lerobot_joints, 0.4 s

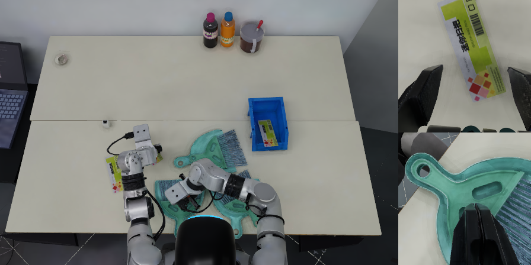R joints -74 -16 68 16 16 26 74, 206 82 45, -41 39 -83, 78 62 -9, 0. L joints -59 20 18 28 -54 87 53, 391 203 44, 45 12 -88, 25 -97 0, 63. Camera -30 0 1117, 41 3 -91, 2 -100 -2
{"right_j1.pos": -74.2, "right_j2.pos": -15.5, "right_j3.pos": 67.5, "right_j4.pos": 15.6, "right_j5.pos": 16.2, "right_j6.pos": 26.4, "right_j7.pos": 73.7, "right_grip.pos": 0, "left_j1.pos": -58.6, "left_j2.pos": 20.4, "left_j3.pos": 17.9, "left_j4.pos": 27.5, "left_j5.pos": -54.0, "left_j6.pos": 87.1, "left_j7.pos": 53.4, "left_grip.pos": 77}

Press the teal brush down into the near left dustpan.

{"right_j1.pos": -73.1, "right_j2.pos": -12.9, "right_j3.pos": 68.5, "right_j4.pos": 22.8, "right_j5.pos": 14.2, "right_j6.pos": 21.6, "right_j7.pos": 73.1, "right_grip.pos": 0, "left_j1.pos": -64.1, "left_j2.pos": 14.9, "left_j3.pos": 20.9, "left_j4.pos": 40.5, "left_j5.pos": -52.5, "left_j6.pos": 63.2, "left_j7.pos": 68.1, "left_grip.pos": 77}
